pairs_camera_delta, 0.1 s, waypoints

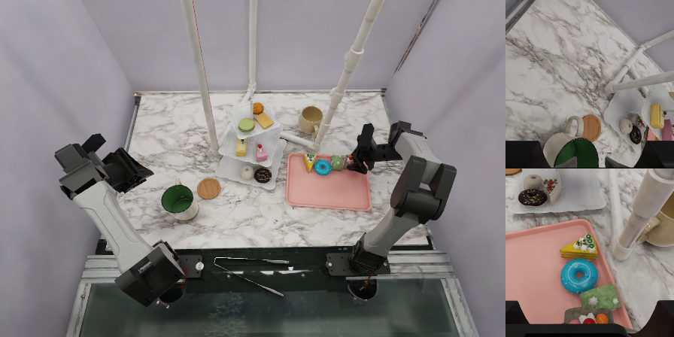R 360 -19 1022, -69 6 72, 38 -82 43, 45. L -308 24 809, 22 -26 94, 77 -55 -33, 32. Camera 961, 0 -49 -87

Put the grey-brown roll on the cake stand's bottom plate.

R: position x=-72 y=+41 z=-22 rotation rx=-6.8 ry=+13.0 rz=+14.6 grip=-6 | L: position x=+0 y=+0 z=-1 rotation rx=+0.2 ry=-0.1 rz=+0.1 grip=+1
